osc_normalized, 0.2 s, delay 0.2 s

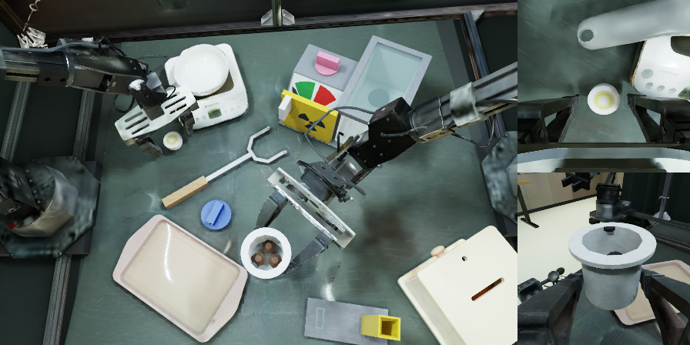R -130 29 156, -70 71 -7, 71 70 0, 53. L 130 224 27, 0 -1 -100, 50 -87 1, 59. Camera -222 9 732, 36 5 -93, -3 -100 -7

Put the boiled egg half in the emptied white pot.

[0.000, 0.000, 0.000, 0.000, 0.000, 0.000, -0.36, -0.001, 0.003, -0.001, -0.005, -0.002, 0.001, 0.07]
